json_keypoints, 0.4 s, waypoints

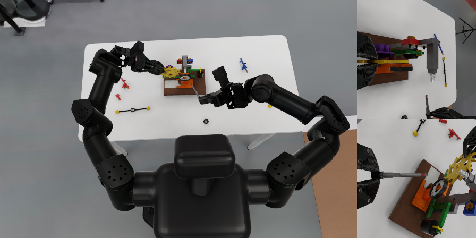R 419 -54 156, 28 51 -81, 58 -77 -28, 11. L 577 130 159, 0 -81 -59, -100 0 0, 6. Camera -24 57 1250, 30 0 -95, -2 -100 -1
{"right": {"points": [385.0, -116.0, 253.4, 410.0, -42.4, 160.6, 428.1, -66.4, 151.7]}, "left": {"points": [576.8, 227.7, 229.0, 564.1, 130.4, 158.8, 590.2, 130.5, 158.8]}}

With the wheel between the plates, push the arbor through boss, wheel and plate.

{"right": {"points": [393.3, -71.8, 232.7, 426.2, 1.6, 143.1, 428.9, -15.2, 132.6]}, "left": {"points": [576.9, 227.9, 229.2, 567.3, 130.6, 158.9, 587.3, 130.7, 159.0]}}
